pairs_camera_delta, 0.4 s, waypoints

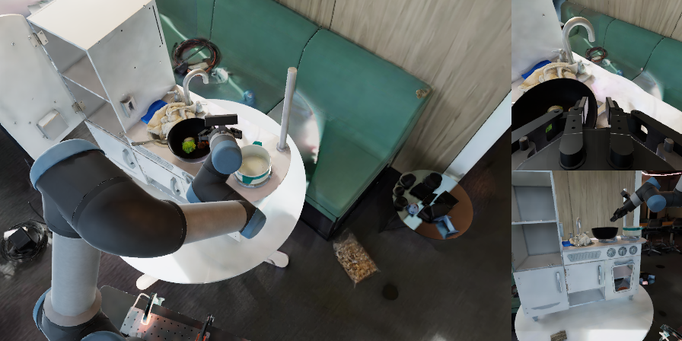R -119 -129 1184, -17 -35 92, 98 -9 15, 26. Camera 1535, 0 -52 -85

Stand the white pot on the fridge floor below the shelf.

position x=+167 y=+75 z=-20 rotation rx=+8.8 ry=+4.8 rz=+0.9 grip=+1
